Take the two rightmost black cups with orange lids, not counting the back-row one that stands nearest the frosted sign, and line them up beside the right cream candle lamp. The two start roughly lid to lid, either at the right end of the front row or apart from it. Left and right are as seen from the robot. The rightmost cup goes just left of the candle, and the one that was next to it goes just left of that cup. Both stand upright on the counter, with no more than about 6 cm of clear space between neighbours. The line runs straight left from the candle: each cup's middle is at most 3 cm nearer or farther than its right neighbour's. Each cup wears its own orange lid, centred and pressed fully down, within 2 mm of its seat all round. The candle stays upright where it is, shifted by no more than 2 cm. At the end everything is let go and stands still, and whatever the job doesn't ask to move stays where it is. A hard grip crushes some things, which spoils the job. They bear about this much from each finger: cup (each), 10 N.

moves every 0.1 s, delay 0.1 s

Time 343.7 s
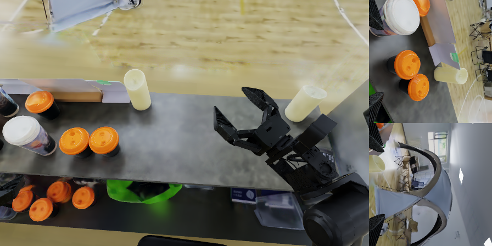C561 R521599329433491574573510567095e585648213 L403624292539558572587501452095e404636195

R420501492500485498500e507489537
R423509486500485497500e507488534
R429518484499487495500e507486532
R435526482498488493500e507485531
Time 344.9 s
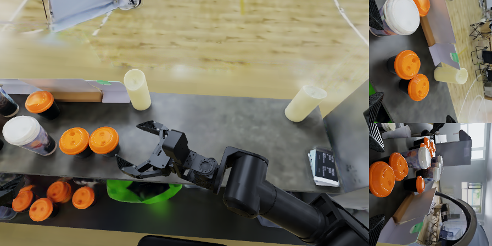C561 R458632311411516543544503590095e592633245 L403624292539558572587501452095e404636195

R499535495498499492500e505489510
R501528497499499493500e504491507
R502519498500500496500e503494505
R502512499e502496503
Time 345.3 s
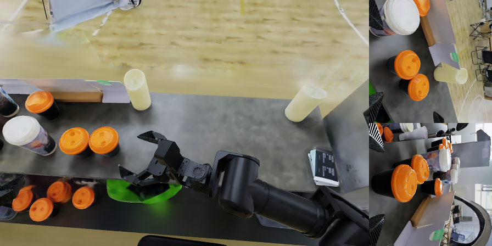C561 R457644309413525541543501590095e593629248 L403624292539558572587501452095e404636195

R501507500e501498501
R501503501
hold
hold
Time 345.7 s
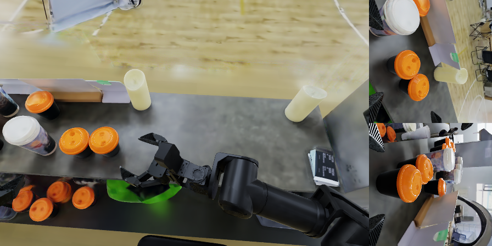C561 R458647309413526541543501590095e593628249 L403624292539558572587501452095e404636195

hold
R493507504500500499495
R485514508500500499495
R479516508500500500495
R478517508500499500495
R479515506499499500495
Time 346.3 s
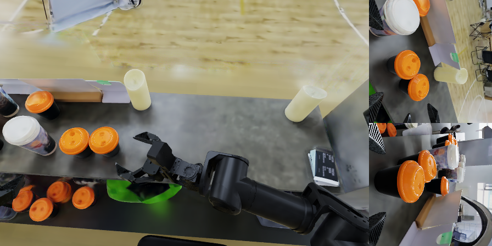C561 R452652312413527542543500590090e588630251 L403624292539558572587501452095e404636195

R481512507499500500495
R481508506500500500495
R481508506500500500495
R481507507500499500495
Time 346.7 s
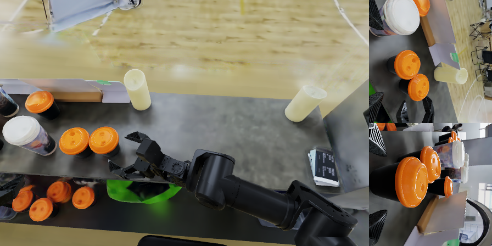C561 R445657315413527542543500590084e580632253 L403624292539558572587501452095e404636195

R481506508500499500495
R485504507
R488502503
R492502502
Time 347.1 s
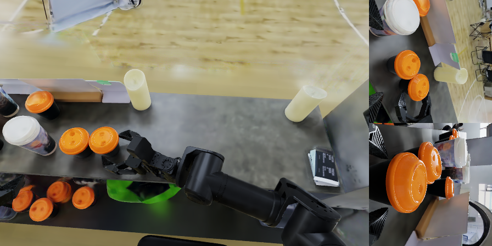C561 R439659318413527541543500590079e573632254 L403624292539558572587501452095e404636195

R494501501
R497500501500500500495e499496505
R498499500500500500495e501496505
R500500500500500500495
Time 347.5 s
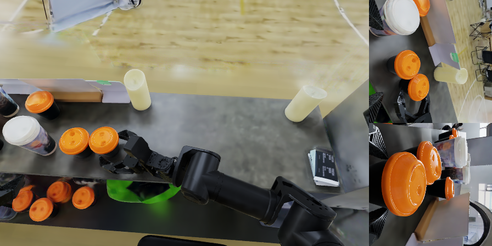C561 R437659319413527541543500590077e571632255 L403624292539558572587501452095e404636195

R501501500500500500495
R501501500500500500495
R500501500500500500495
R500501500500500500495
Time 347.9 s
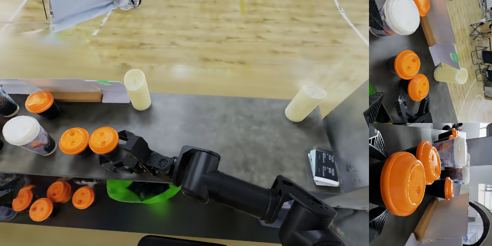C561 R437659319413527541543500590071e572631256 L403624292539558572587501452095e404636195

R500501500500500500495
hold
hold
hold
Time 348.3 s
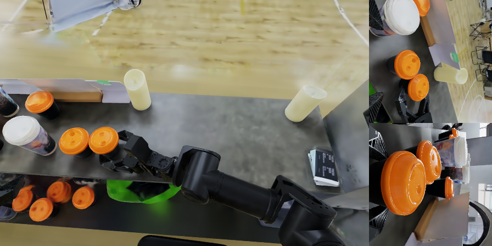C561 R437659319413527541543500590069e572631256 L403624292539558572587501452095e404636195

R504488498500500500508
R508475496
R513459501501506501500
R517452504501512501500
R517449502501514501500
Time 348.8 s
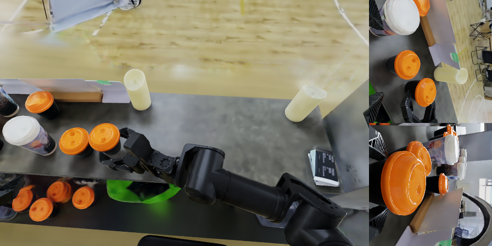C561 R441650318416528547549501587069e575630257 L403624292539558572587501452095e404636195

R517449504501516501500e500494506
R516453503501516501500e495494507
R514454503501515501500
R506471501501508501500
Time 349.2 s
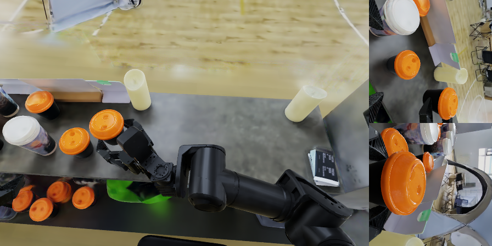C561 R449632321430528566569500573069e575628258 L403624292539558572587501452095e404636195

R498486499
R499498500
R500498500
R500498500
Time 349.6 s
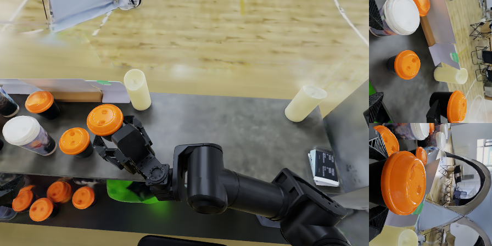C561 R450627321433527569571500570069e573628259 L403624292539558572587501452095e404636195

R500498500
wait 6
R522504522499508501500e508502496
R587518571497529503500e528507483
R677541611495554504500e550512466
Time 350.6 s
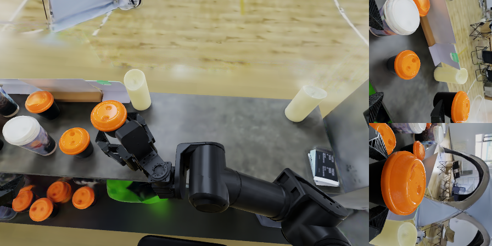C561 R458627328440526575578502562069e575628257 L403624292539558572587501452095e404636195

R633537572496538501500e537508474
R668544550496542498500e541505467
R620526530498531500500e528503477
R676536519498542495500e539498467
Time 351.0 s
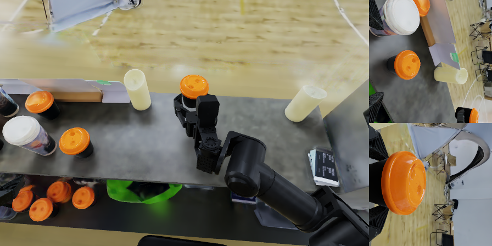C561 R518639359493528596600506506069e591631247 L403624292539558572587501452095e404636195

R615520505500528497500e525499477
R638521493499531494500e530495473
R614511485501527497500e524495477
R573509489500516497500e516496485
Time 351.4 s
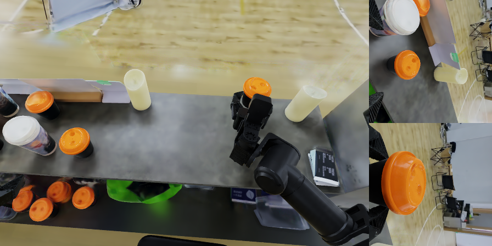C561 R572646361537528589592502461069e601630238 L403624292539558572587501452095e404636195

R515505496499503499500
R502502499
hold
hold
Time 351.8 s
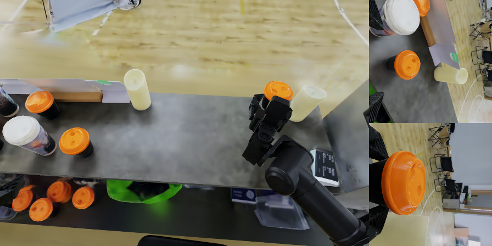C561 R583648359545527585588501453069e605630235 L403624292539558572587501452095e404636195

R501511500
R501521500
R499527499
R498525498
R499518499
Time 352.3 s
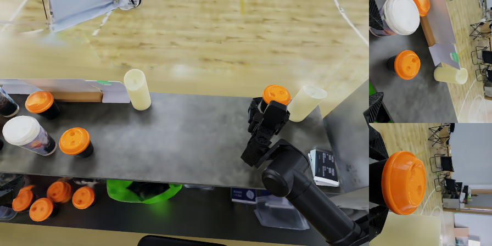C561 R584654360545527585588501453069e603631234 L403624292539558572587501452095e404636195

R499514499
R499509499
R499507499
R499504499500500500514
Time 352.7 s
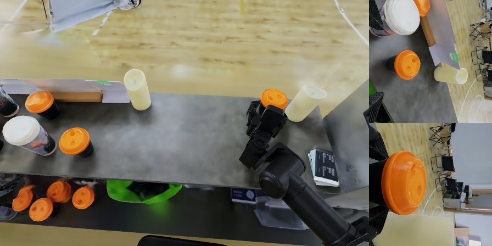C561 R584659359545527585588501453069e602633233 L403624292539558572587501452095e404636195

R499503499500500500509
R499502499500500499507
R499502500
R499503500
